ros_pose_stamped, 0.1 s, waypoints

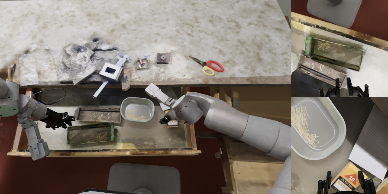R 398 -97 52, 25 15 -96, 76 -64 10, 59. L 311 303 147, -1 -26 -97, -37 90 -24, 16. Camera 134 -12 843, 40 2 -92, 5 -100 0
right_pose: {position: {x: 0.3983, y: -0.0974, z: 0.0518}, orientation: {x: -0.893, y: -0.425, z: -0.147, w: 0.017}}
right_gripper: {position: 0.0588}
left_pose: {position: {x: 0.3106, y: 0.3032, z: 0.1474}, orientation: {x: 0.187, y: -0.974, z: 0.128, w: 0.028}}
left_gripper: {position: 0.0164}

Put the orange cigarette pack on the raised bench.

right_pose: {position: {x: 0.3851, y: -0.1161, z: 0.0550}, orientation: {x: -0.970, y: -0.074, z: -0.232, w: 0.010}}
right_gripper: {position: 0.0599}
left_pose: {position: {x: 0.3107, y: 0.3024, z: 0.1473}, orientation: {x: 0.189, y: -0.973, z: 0.128, w: 0.028}}
left_gripper: {position: 0.0177}
